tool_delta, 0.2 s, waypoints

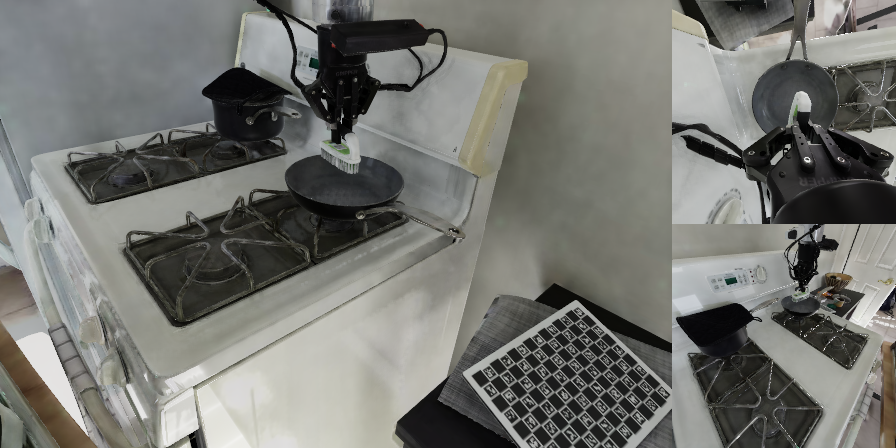R 18 247 681, 3 100 0, -86 3 -52, 17. Camera 403, 2 53 85, 100 -4 0

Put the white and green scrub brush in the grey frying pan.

R506465516497498501485
